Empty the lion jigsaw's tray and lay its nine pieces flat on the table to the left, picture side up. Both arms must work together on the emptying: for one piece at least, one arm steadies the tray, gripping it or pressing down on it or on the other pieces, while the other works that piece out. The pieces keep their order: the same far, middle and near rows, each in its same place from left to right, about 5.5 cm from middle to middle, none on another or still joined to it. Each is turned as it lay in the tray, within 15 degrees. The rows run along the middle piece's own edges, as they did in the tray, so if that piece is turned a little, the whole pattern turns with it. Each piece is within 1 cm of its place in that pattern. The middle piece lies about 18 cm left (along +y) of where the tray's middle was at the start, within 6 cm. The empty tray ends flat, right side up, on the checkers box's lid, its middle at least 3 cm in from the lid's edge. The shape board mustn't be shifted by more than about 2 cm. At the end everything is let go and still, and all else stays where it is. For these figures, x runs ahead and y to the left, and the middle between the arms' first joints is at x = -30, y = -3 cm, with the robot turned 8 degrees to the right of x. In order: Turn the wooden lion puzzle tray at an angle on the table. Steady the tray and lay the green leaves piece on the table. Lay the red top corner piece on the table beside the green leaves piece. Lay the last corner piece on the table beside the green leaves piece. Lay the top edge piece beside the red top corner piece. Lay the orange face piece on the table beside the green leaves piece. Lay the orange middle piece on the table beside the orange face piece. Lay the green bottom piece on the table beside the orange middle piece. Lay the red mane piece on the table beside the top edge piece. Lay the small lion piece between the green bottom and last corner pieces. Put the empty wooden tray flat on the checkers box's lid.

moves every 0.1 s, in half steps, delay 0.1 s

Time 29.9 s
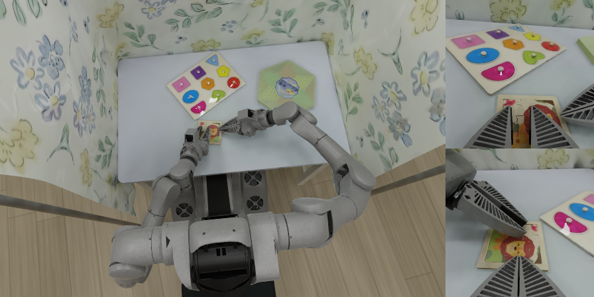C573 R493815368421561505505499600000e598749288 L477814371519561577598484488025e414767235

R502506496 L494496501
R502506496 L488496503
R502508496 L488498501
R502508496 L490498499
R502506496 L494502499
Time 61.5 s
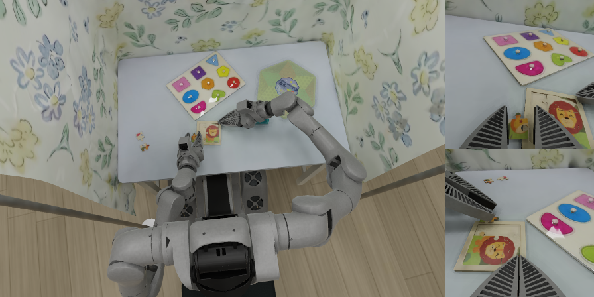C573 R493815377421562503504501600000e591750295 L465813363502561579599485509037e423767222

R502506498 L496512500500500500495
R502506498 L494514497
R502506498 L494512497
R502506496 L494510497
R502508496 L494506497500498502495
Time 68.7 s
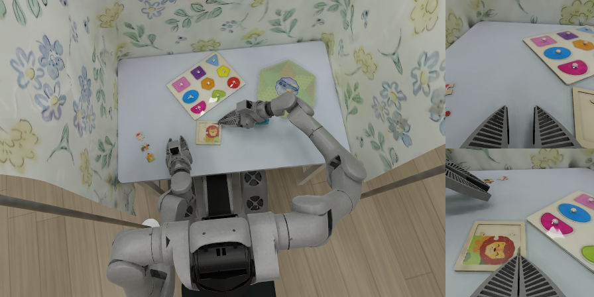C573 R492815377421562503504501600000e591750295 L449811359483562577597500522037e433766217

R502506498 L602496562500532500500
R502506498 L597496560500530500500
R502506498 L589496557500528500500
R502506498 L576498548500524500500e477508576
R502506498 L564498540502520500500e477504568
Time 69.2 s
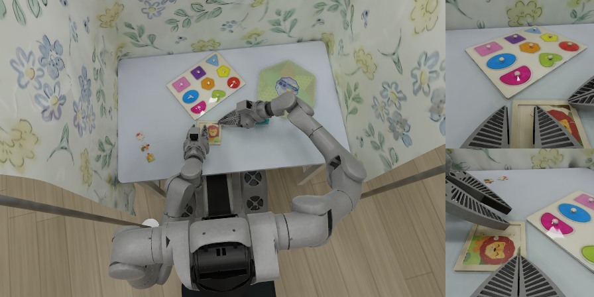C573 R492815377421562503504501600000e591750295 L475812373505562578600499495037e430771236

R502506498 L539500530502514502500
R502506498 L530500521500510500500
R502506498 L517498510
R502506498 L510500503
R502506498 L508500499
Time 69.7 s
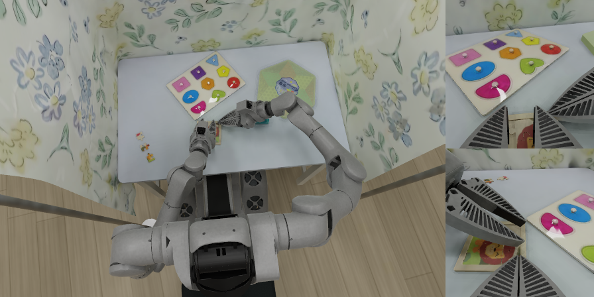C573 R492815377421562503504501600000e591750295 L481812378509562578599500488037e427771244

R502506498 L506502499
R502506498 L506502499
R502506498 L506500499
R502506498 L504500498
R502506498
R502506498
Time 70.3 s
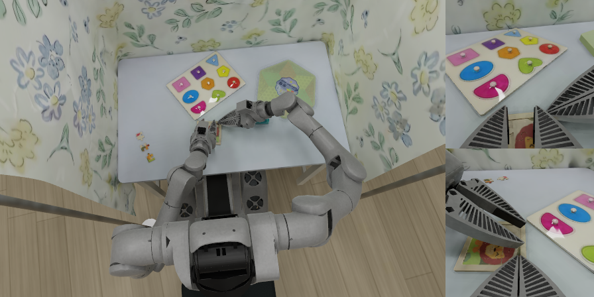C573 R492815377421562503504501600000e591750295 L481812378510562578599500487037e427771244

R502506498
R502506498
R502506498 L500502500499500492489
R502506498 L498504498500500482489
R502506498 L490504499498498478495
R502506498 L492506495498498480500
R502506498 L494506497499498488500
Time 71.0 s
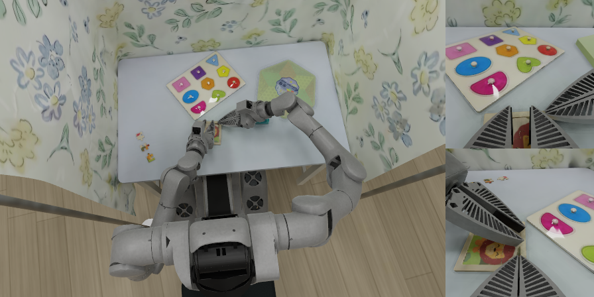C573 R492815377421562503504501600000e591750295 L481813377519561577598486487025e425771241

R502506498 L498508498
R502506498 L496512500
R502506498 L496512500
R502506498 L496510500
R502506498 L496508500
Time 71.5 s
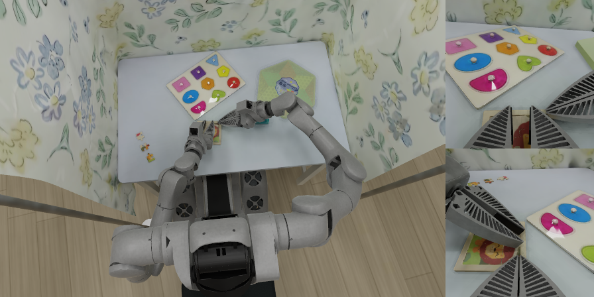C573 R492815377421562503504501600000e591750295 L481814377520561577598484487025e425771239

R502506498 L498506498
R502506498 L500504498
R502506498 L502504498
R502506498 L502504498
R502506498 L504504498
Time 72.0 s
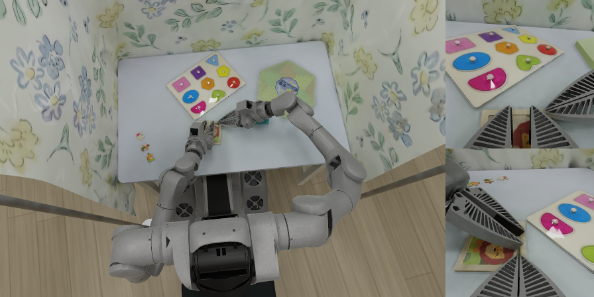C573 R492815377421562503504501600000e591750295 L482815377520560577598484488026e425771239

R502506498 L506504499
R502506498 L504504498
R502506498 L504504498
R502506498 L502504498
R502506498 L502504498
R502506498 L502504498
R502506498 L502504498
R502506498 L502504498
R502506498 L502504498
R502506498 L500498498
R502506498 L498494498
R502506498 L492496497
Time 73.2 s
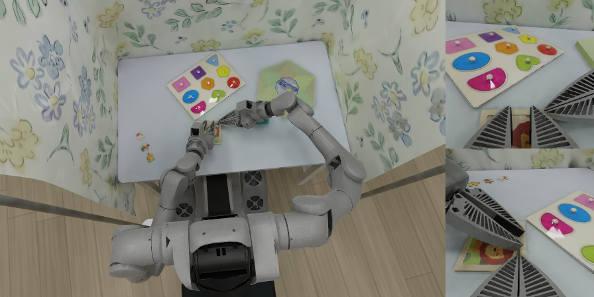C573 R492815377421562503504501600000e591750295 L482815377519561577598484488026e425771239

R502506498 L488496501
R502506498 L490502501
R502506498 L494506499
R502506498 L496508500
R502506498 L496508500
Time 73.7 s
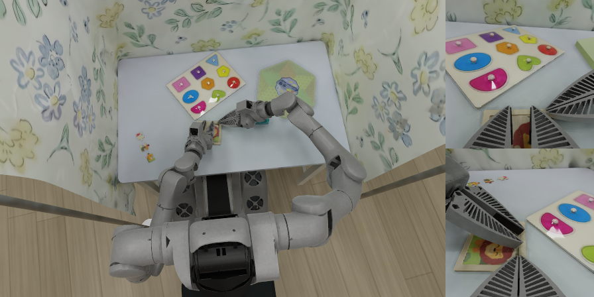C573 R492815377421562503504501600000e591750295 L481814377520561577598484487026e424771239

R502506498 L498506500
R502506498 L500506498
R502506498 L502506498
R502506498 L504506498
R502506498 L506504499
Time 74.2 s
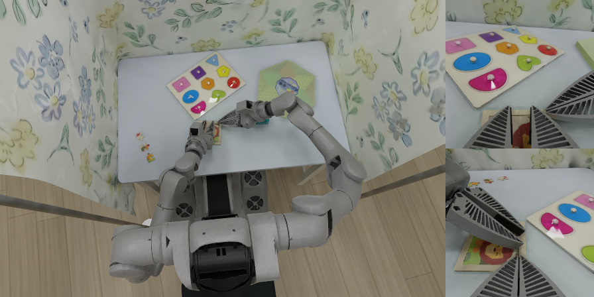C573 R492815377421562503504501600000e591750295 L482815377520560577598484488026e425771239

R502506498 L508504497
R502506498 L506504497
R502506498 L502504498
R502506498 L502504498
R502506498 L502504498
R502506498 L502504498
R502506498 L502504498
R502506498 L502504498
R502506498 L502504498
R502506498 L500500498
R502506498 L498494498
R502506498 L492496497
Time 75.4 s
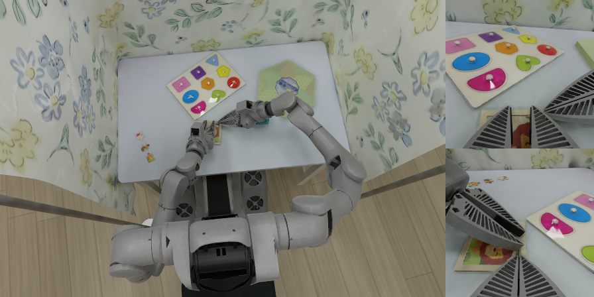C573 R492815377421562503504501600000e591750295 L482815377519561577598484488026e425771239

R502506498 L488496499
R502506498 L490502501
R502506498 L494506499
R502506498 L496510500
R502506498 L496510500
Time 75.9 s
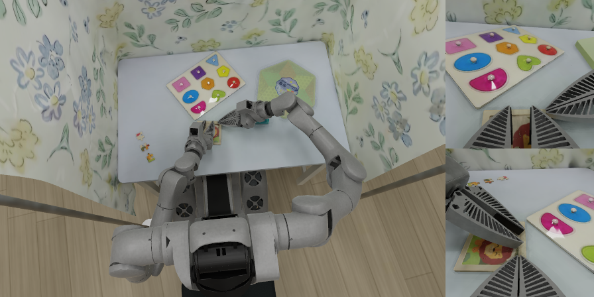C573 R492815377421562503504501600000e591750295 L481814377520561577598484487026e425771239

R502506498 L498508500
R502506498 L500506498
R502506498 L502506496
R502506498 L504506496
R502506498 L506506497
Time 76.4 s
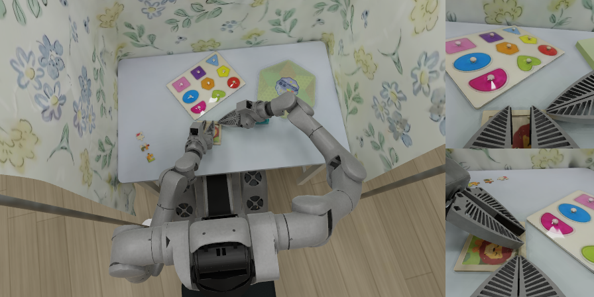C573 R492815377421562503504501600000e591750295 L482815378520560577598484488026e425771239

R502506498 L506506497
R502506498 L504506496
R502506498 L502506498
R502506498 L502506498
R502506498 L502506496
R502506498 L502506496
R502506498 L502504496
R502506498 L502504496
R502506498 L502506496
R502506498 L502502496
R502506498 L504498496
R502506498 L504498496499500508500
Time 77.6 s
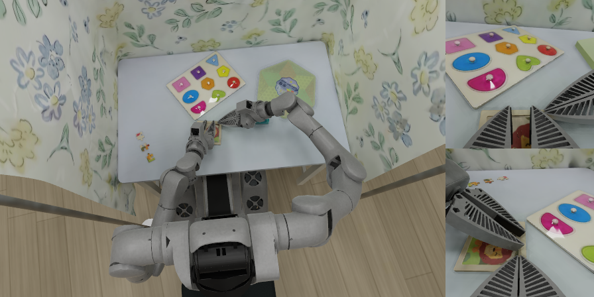C573 R492815377421562503504501600000e591750295 L482815377519560577598484488026e426771240

R502506498 L506498497502500516500
R502506498 L508496499504500522500
R502506498 L508496501503500526500
R502506498 L508498501503502528500
R502506498 L510500501503502528500
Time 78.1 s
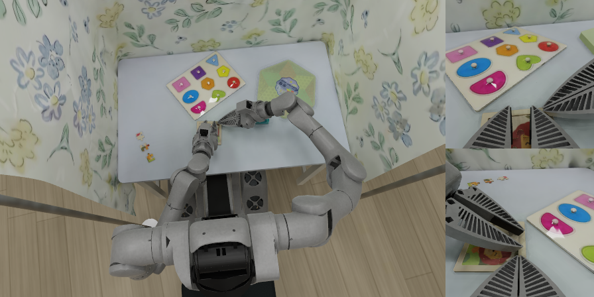C573 R492815377421562503504501600000e591750295 L483814377506561579599505488026e429772245

R502506498 L510500501503500526500
R502506498 L510502501503500526500
R502506498 L508504501502502524500
R502506498 L508506499500502520500
R502506498 L504504498501500510500
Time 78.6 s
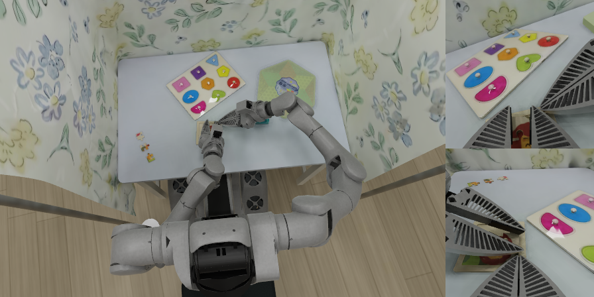C573 R492815377421562503504501600000e591750295 L484814377493559581596526489027e433772250

R502506498 L500504498
R502506498 L500506498498502500495
R502506498 L502506498498502500495
R502506498 L502506496498500500495
R502506498 L504506496498500500495
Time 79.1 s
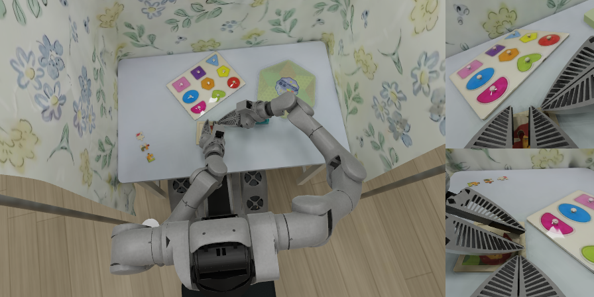C573 R492815377421562503504501600000e591750295 L483813378491558581595530489022e434772252

R502506498 L504506496498502500495
R502506498 L504506496498502498495
R502506498 L502504498498502498507
R502506498 L498502498
R502506498 L498496498
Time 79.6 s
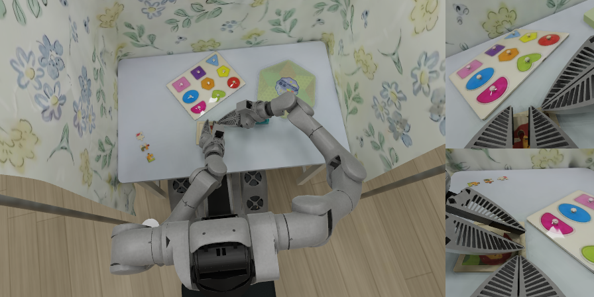C573 R492815377421562503504501600000e591750295 L483814378492558581595529489022e434772252

R502506498 L500490498
R502506498 L500484500
R502506498 L500482500
R502506498 L500488500
R502506498 L498492502
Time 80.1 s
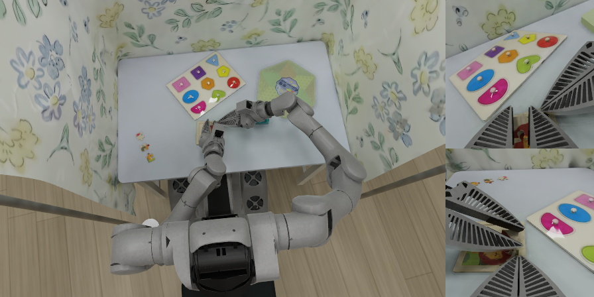C573 R492815377421562503504501600000e591750295 L484811377493559580595529487022e434772252

R502506498 L496496502
R502506498 L496496502
R502506498 L496498502
R502506498 L496498502
R502506498 L496498502
R502506498
R502506498
R502506498
R502506498
R502506498 L488498501502496500500
R502506498 L476498500502492498500
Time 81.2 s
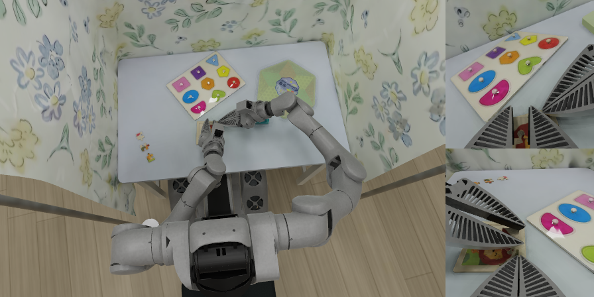C573 R492815377421562503504501600000e591750295 L483810377492559581595529489022e434772251

R502506498 L452498495501486494500
R502506498 L434498494501482490500
R502506498 L419500490503478488500
R502506498 L405504489503476486500
R502506498 L393506486501472486500
